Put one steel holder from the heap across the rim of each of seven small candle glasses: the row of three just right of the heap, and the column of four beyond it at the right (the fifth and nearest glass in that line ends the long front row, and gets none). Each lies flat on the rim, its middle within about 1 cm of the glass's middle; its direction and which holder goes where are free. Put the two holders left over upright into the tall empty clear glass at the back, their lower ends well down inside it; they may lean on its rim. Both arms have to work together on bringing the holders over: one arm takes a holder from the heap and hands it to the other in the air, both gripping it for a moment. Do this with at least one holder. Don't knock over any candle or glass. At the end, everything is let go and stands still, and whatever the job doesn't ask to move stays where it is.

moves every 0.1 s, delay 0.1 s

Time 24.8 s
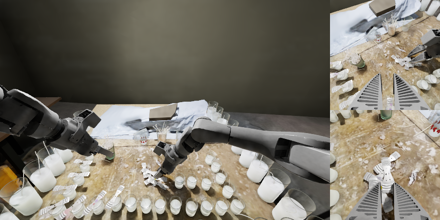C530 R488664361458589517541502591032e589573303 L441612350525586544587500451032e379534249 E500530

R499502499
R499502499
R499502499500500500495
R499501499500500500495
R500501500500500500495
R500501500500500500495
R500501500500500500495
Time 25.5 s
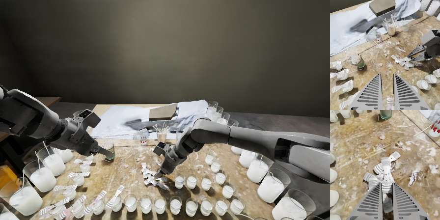C530 R488665361458589517541502591026e589573303 L441612350525586544587500451032e379534249 E500530

R500501499500500500495
R500501499500500500495
R500501499500500500495
R500500499500500500495
R500500499500500500495e500496503
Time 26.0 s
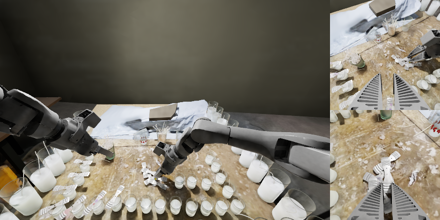C530 R488665361458589517541502591020e589573303 L441612350525586544587500451032e379534249 E500530

R500500499500500500495
R500497500499500500509
R500494499
R501488500
R500483502
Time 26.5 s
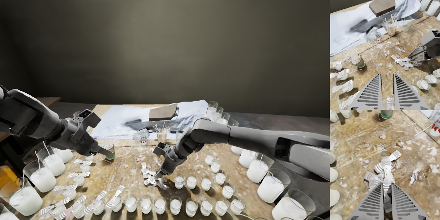C530 R488664360458589516541503591020e589572303 L441612351525586544587500451032e379534249 E500530

R500482505
R500482504
R500481503
R500481503
R500485504e503486507
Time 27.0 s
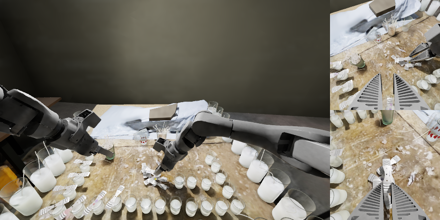C530 R488657360458589516541503591020e590570305 L441612351525586544587500451032e379534249 E500530

R500491504e503488506
R500493506
R499496504
R499498502
R499498502
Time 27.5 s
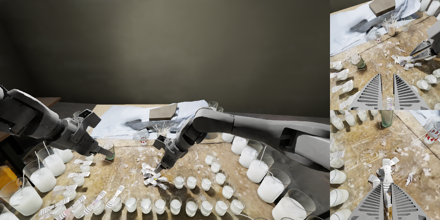C530 R488654361458589516541503591020e591567306 L441612351525586544587500451032e379534249 E500530

R499498502
hold
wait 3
R502500503e501499500
R507500510502500500500e505494501
R515499520505499499500e511488501
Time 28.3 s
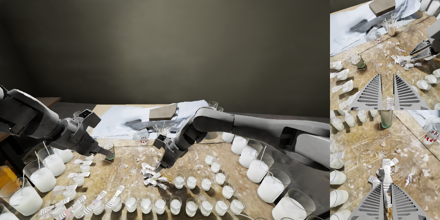C530 R489654362458589517541503591020e592565306 L441612351525586544587500451032e379534249 E500530

R524495532507498499500e517481501
R532490539508497500500e522475500
R541486544510496500500e527470498
R550482545510495499500e529466495
R558478541510493499500e531463491
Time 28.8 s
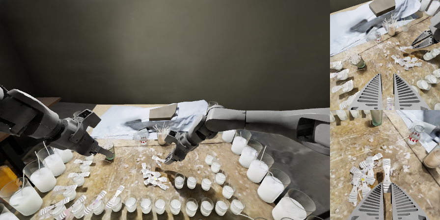C530 R504653376457587524535492593020e602555305 L441612351525586544587500451032e379534249 E500530

R564474533509491498500e533462486
R569472522507490498500e532463480
R573473509506488497500e532465475
R575476494504487497500e530468471
R572478479501486497500e527472468
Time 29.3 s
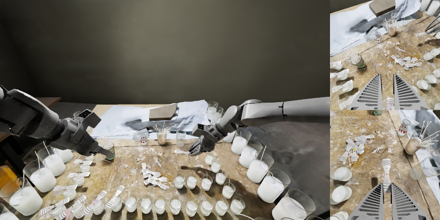C530 R539646381457587523516482597020e618538296 L441612351525586544587500451032e379534249 E500530

R568481467499486497500e524477466
R562485457497486497500e521483466
R555489450496487498500e517488467
R547493448495488499500e514492469
R538494452495489499500e510496474
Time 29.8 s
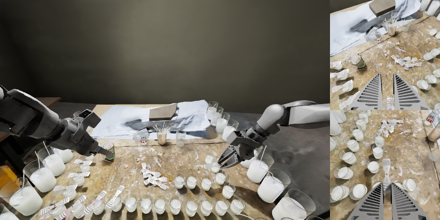C530 R574643353458590503488491599020e629529279 L441612351525586544587500451032e379534249 E500530

R529496458496490499500e507498479
R520498467497493499500e505499484
R512498482498496500500e503500491
R504498495e501501497
R502500499
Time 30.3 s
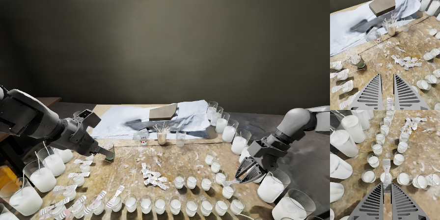C530 R583642339458591494478496597020e632528271 L441612350525586544587500451032e379534249 E500530

hold
hold
hold
hold
hold
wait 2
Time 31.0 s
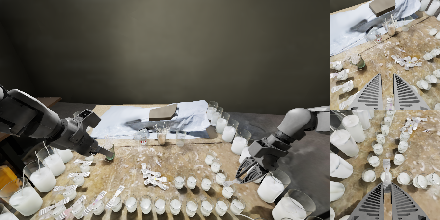C530 R584642339458591494477496597020e632528271 L441612350525586544587500451032e379534249 E500530

R500506500
R500512501500500499500
R500515502
R500514502
R499513501500499499500
R498511502
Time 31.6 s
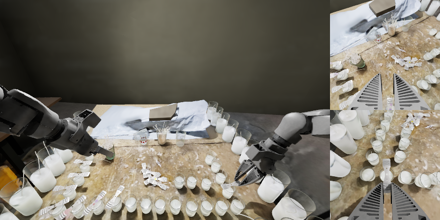C530 R584648339460591493477497597020e631529274 L441612350525586544587500451032e379534249 E500530

R499509502
R500508501
R499506501
R499504501
R499501501500501500514
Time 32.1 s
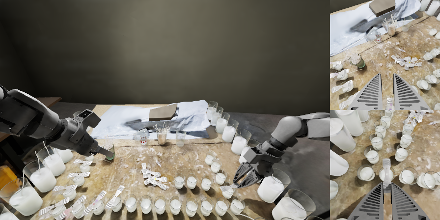C530 R584652339460592493476497597020e630530276 L441612350525586544587500451032e379534249 E500530

R499500501500501500513
R499500501501500500507
R500499502
hold
hold
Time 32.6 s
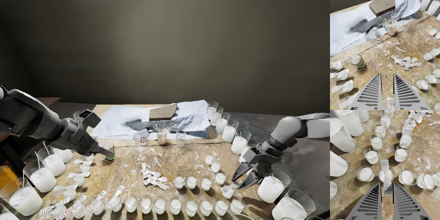C530 R583652339460591494476496597031e630530275 L441612350525586544587500451032e379534249 E500530

R501498500
R500495500
R500490500
R501486500
R501485501
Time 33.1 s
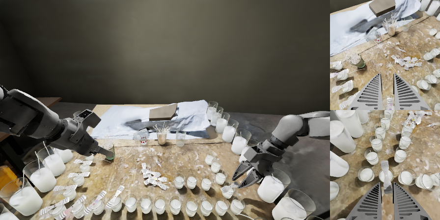C530 R583649339460591494476496597031e631529274 L441612350525586544587500451032e379534249 E500530

R500485501
R500491501
R501496501
hold
hold
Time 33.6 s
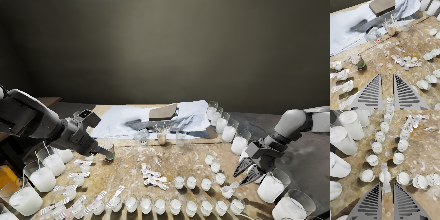C530 R583644340460591494476496597031e631528273 L441612350525586544587500451032e379534249 E500530

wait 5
R496500504500501501500e499500503
R485498517502504502500e498499508
R469494535504508504500e495498514
R454492547506511506500e492497521
R443494553506514507500e489498526
